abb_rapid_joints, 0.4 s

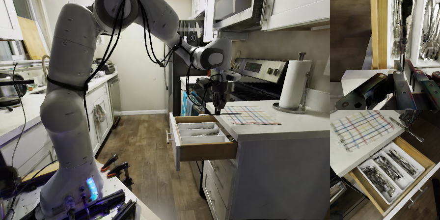R joints -17 20 -5 -104 3 125 21, 603 -232 66, 3 0 -100, 69 72 2, 11. Camera -127 -564 367, 68 65 -35, 69 -73 -2
MoveAbsJ [-16.8,19.8,-4.9,-103.9,3.1,125.4,21.1], vmax, fine, tool0;
g_MoveTo 10.7;

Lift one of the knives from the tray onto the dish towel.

MoveAbsJ [-24.4,43.8,-6.1,-66.8,4.8,110.6,13.3], vmax, fine, tool0;
g_MoveTo 0.1;
